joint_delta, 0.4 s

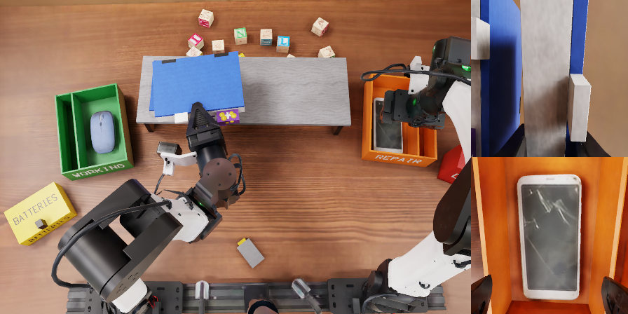R joints -14 105 76 -50 -4 -6, 373 -332 92, 20 3 -98, -14 -99 -6, 77. L joints -44 103 27 74 -59 -95, 360 108 172, 96 27 -2, 1 5 100, 31. Camera 24 27 902, 31 1 -95, -2 -100 -2

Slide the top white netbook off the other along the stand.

R500500500500500500499 L499480494518494509469
